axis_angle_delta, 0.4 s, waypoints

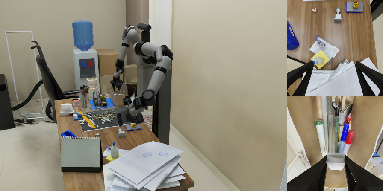R 155 -415 99, 0 -8 -100, 100 -4 0, 35. L 292 461 207, 1 -57 -82, -100 1 -1, 89. Base. Camera 635 1714 847, -31 -89 -34, -95 32 0

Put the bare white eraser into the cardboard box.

right position: 0.1 0.3 -1.8; rotation: 0.82 -0.09 0.57 0.4; gripper: 0.0
left position: 0.0 0.0 0.0; rotation: -0.87 0.47 -0.14 0.1; gripper: 9.0
base: 0.0 0.0 0.0
